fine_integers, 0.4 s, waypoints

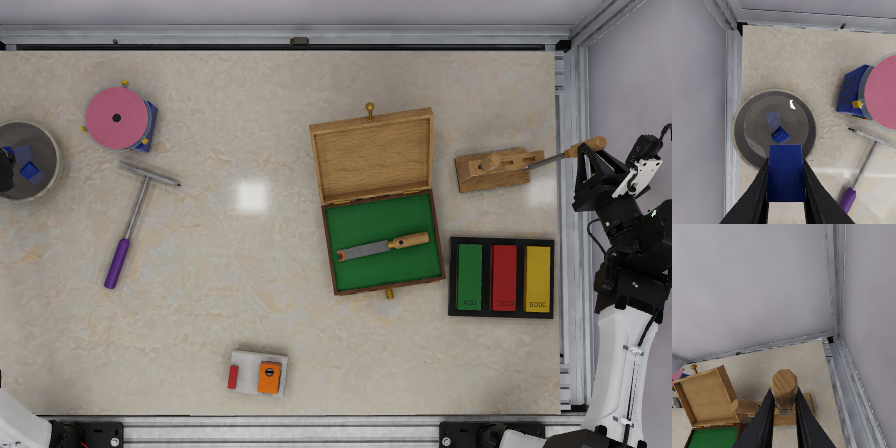R 515 -497 250, 90 24 -36, 8 -91 -40, 20. L 514 471 146, 38 0 -92, 7 -100 2, 28. Camera 355 -94 1230, 5 -1 -100, 0 -100 1
51495,-49707,25044,-23044,2135,-14881,1973,51383,47108,14623,30693,1128,6137,2760

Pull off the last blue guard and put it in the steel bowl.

52221,-49291,25722,-22724,1285,-15803,0,51661,49039,13775,31067,2141,5185,0
